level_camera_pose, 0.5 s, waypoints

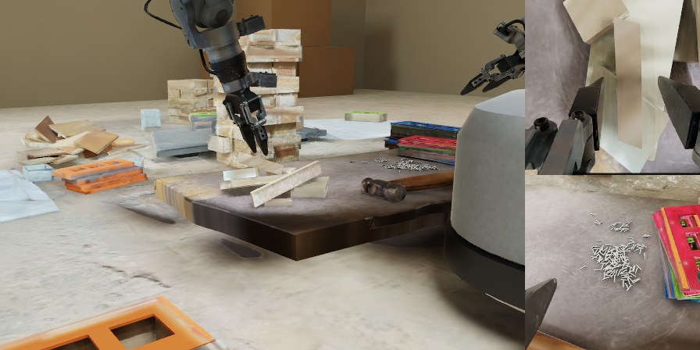R 448 77 1096, -54 60 59, 73 -2 68, 101. L -8 176 984, 31 94 16, 53 -3 -85, 40. Camera 260, 0 23 97, 100 1 0
R612519524446560559573498568101 L498544496531594516553497415040

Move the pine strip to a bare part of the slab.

L499550496530594516553497415040
